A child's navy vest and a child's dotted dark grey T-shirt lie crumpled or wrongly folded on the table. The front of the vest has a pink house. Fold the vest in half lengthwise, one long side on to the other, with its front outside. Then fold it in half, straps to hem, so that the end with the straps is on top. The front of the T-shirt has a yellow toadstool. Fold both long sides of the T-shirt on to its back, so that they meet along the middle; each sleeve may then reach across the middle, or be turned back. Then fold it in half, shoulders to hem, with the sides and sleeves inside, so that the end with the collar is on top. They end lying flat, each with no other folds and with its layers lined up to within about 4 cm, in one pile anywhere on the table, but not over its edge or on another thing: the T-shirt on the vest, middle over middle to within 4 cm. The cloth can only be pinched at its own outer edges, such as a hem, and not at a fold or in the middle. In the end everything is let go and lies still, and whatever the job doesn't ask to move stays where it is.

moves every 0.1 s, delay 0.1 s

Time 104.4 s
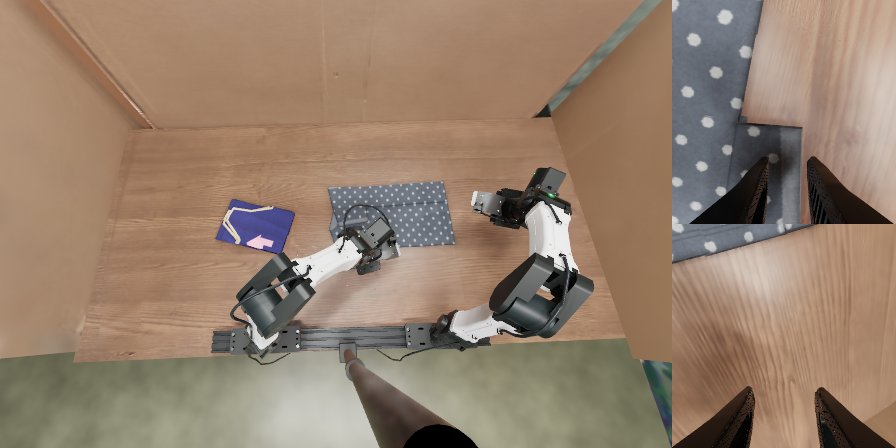C570 R617707331508592539518460590039 L524727298525596506524500403026

L488512492497499503500
L489511492498499503500
L488511492497499503500
L488511492497499503500
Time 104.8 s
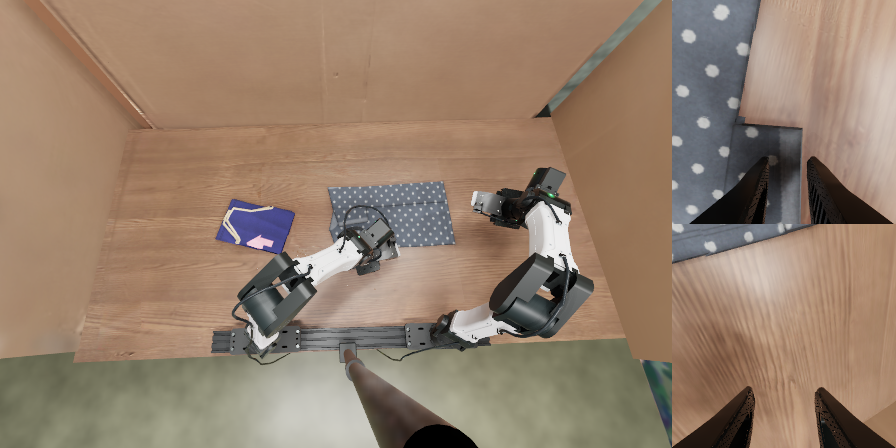C570 R617707331508592539518460590039 L524729298525597506524500403026

L491508494498499503500
L495504497
L497502499
L497501499
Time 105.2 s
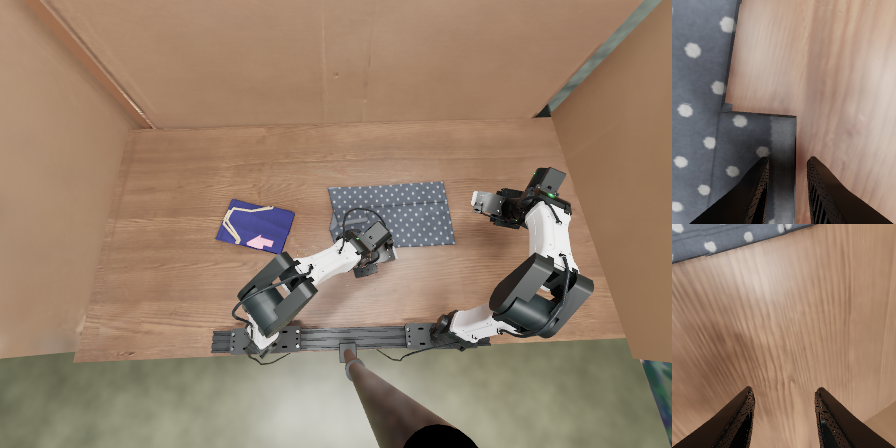C570 R617707331508592539518460590039 L522731296523597504524499403026

L498501499
hold
hold
hold
L499500500500500500474
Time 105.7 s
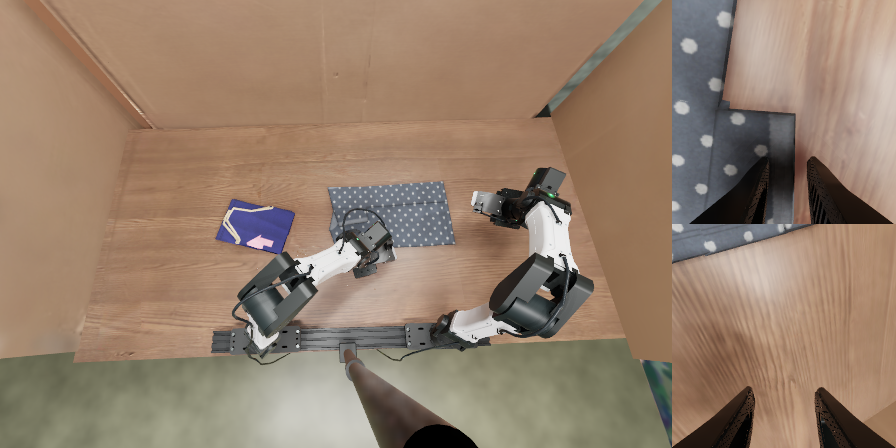C570 R617707331508592539518460590039 L522731296523597504524499403026

L499500500500500500474
L499500501500500500489
L499500500500500500489
L499500500500500500489
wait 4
L499486505500501500490
L500472509500502500490
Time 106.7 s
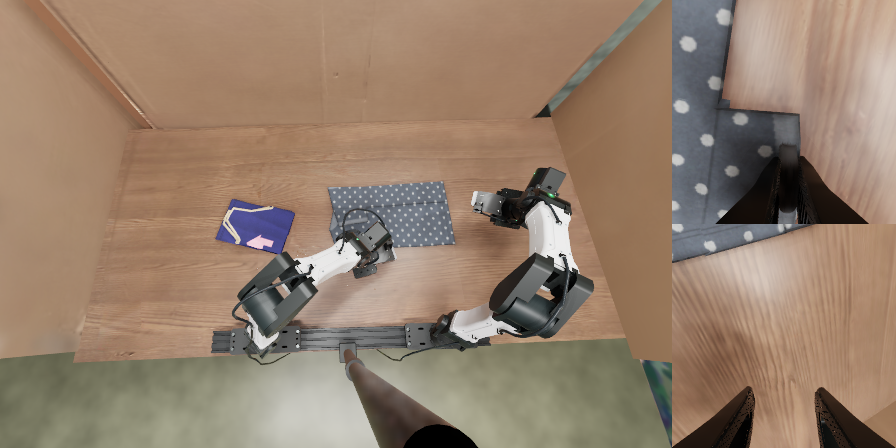C570 R617707331508592539518460590039 L521731295522597504524498403012

L503459515501503499490
L511447525505504494490
L515442532506505492490
L514441533506506491490
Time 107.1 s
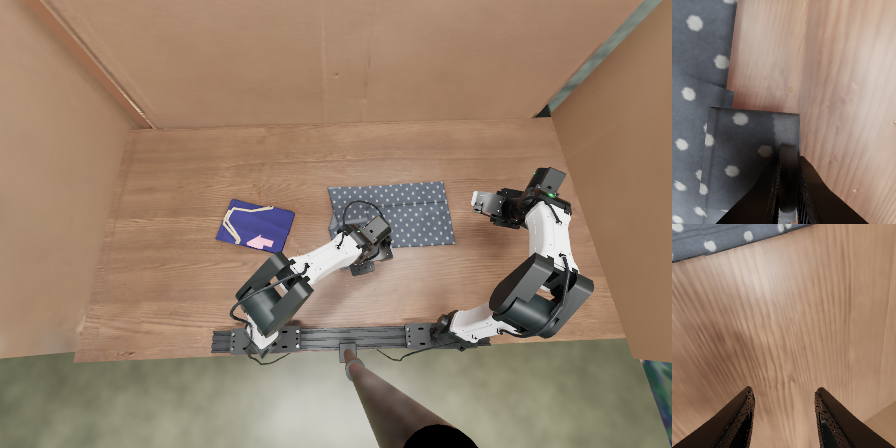C570 R617707331508592539518460590039 L518725296515599498523495403012

L514444536506507491490
L512447536505508492490
L511449537505509493490
L510455536504509494490
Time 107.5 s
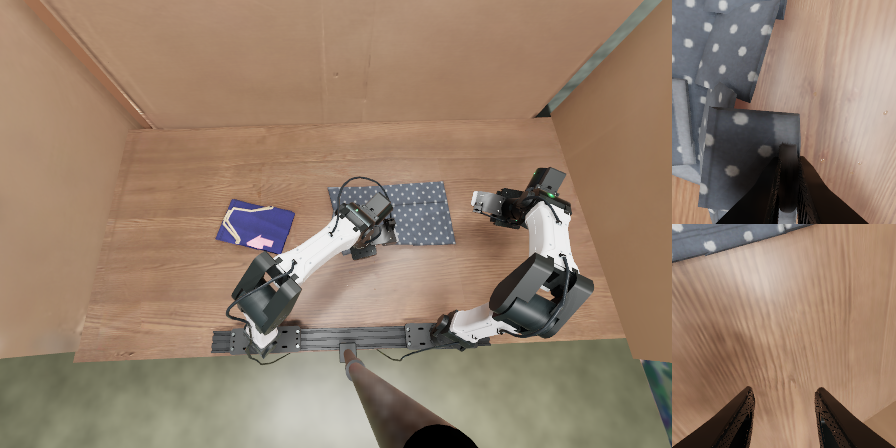C570 R617707331508592539518460590039 L519710305518598500519497402012

L509464537505509495490
L508467539507509495490
L507471543509509496490
L505472545511509497490
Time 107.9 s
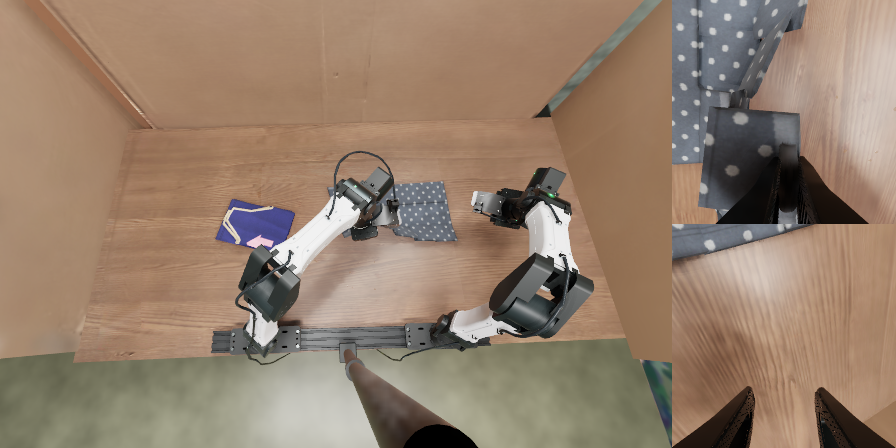C570 R617707331508592539518460590039 L520700315520598502512499401012

L504477547513508498490
L501480548514507499490
L500487546513506499490
L499493542512504500490
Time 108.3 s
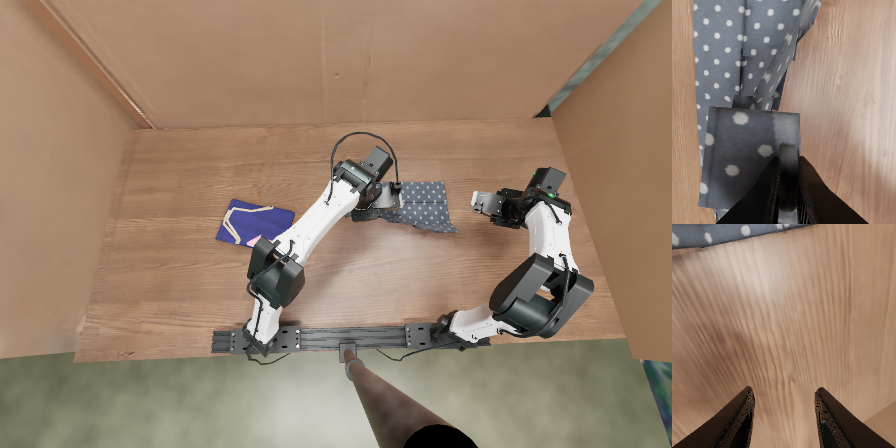C570 R617707331508592539518460590039 L521695328522597510507509401012

L499496537510503500490
L502494528508502499490
L502492526508502498490
L503491525508502497490
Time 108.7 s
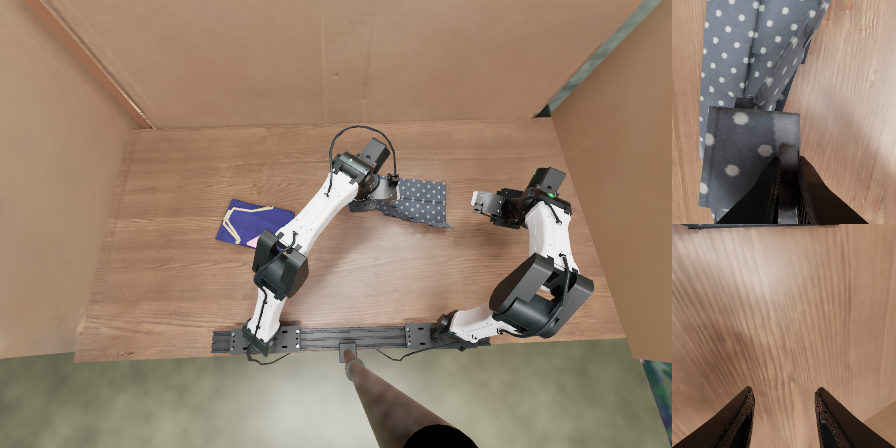C570 R617707331508592539518460590039 L520696335520597515504514401012

L503491525508502497490
L502492524507501498490
L503492523507501498490
L503492522507501498490
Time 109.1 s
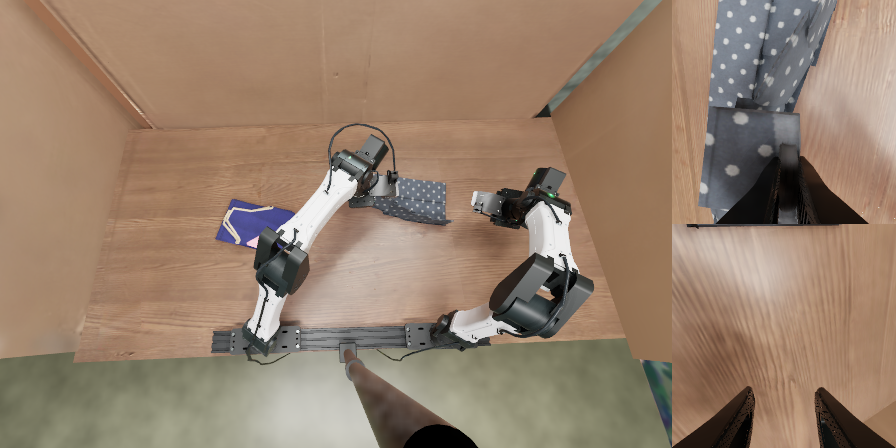C570 R617707331508592539518460590039 L520697339520596517504517402012

L502491522507501498490
L502491522507501498490
L502491519506501497490
L503490516506501497490
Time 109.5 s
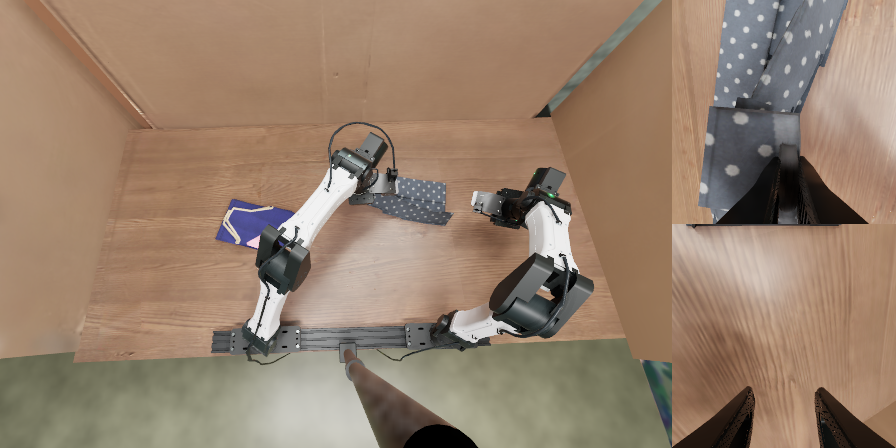C570 R617707331508592539518460590039 L519698342520596519503519402012

L503490514505500498490
L503490512505500498490
L503490512505500498490
L503490511504501498490
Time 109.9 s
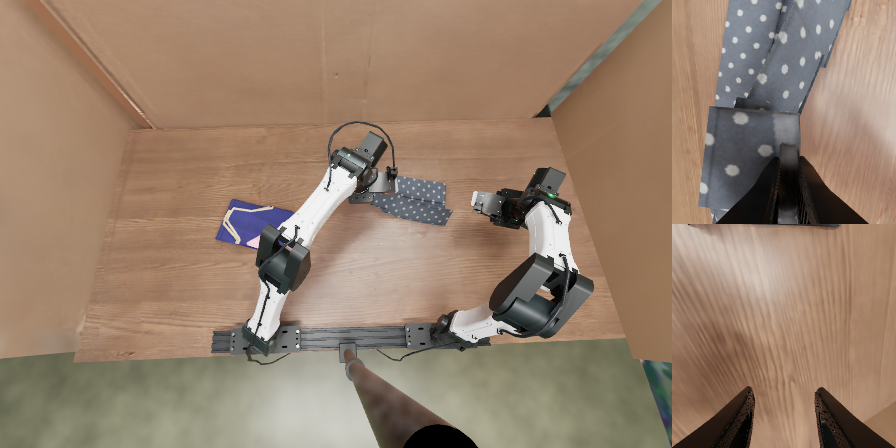C570 R617707331508592539518460590039 L519697343520596521503520402012

L503491510504501498490
L501495507
L500498503
hold
